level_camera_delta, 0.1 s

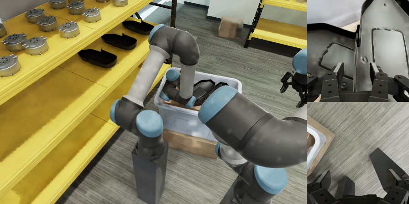R 581 649 631, -1 100 0, 32 0 -95, 85. L 253 1065 1141, 49 77 41, 68 -3 -74, 40. Camera 952, 0 73 69, 100 0 0

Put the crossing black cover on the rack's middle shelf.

R500500500 L503503502501500500499
